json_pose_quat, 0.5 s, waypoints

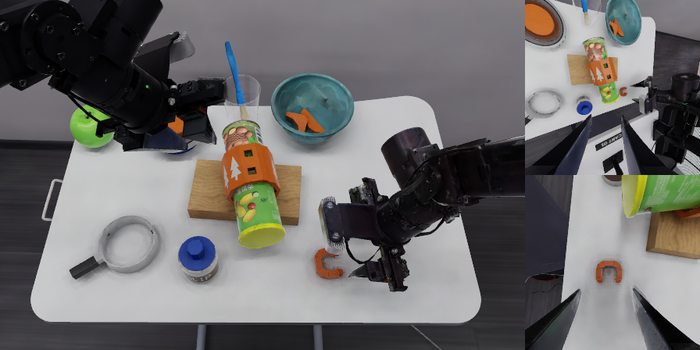R 234 -157 58, -5 46 -89, 100 9 0, 71. L 302 63 254, 16 -45 -88, -8 -89 44, 39. Camera -33 -27 708, 53 1 -85, 0 -100 -1
{"right": {"position": [0.234, -0.157, 0.058], "rotation": [0.175, -0.655, -0.718, -0.157], "gripper": 0.071}, "left": {"position": [0.302, 0.063, 0.254], "rotation": [0.231, 0.969, -0.023, 0.086], "gripper": 0.039}}

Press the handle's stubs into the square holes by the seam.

{"right": {"position": [0.233, -0.136, 0.018], "rotation": [0.175, -0.656, -0.717, -0.157], "gripper": 0.070}, "left": {"rotation": [0.231, 0.969, -0.022, 0.086], "gripper": 0.040}}
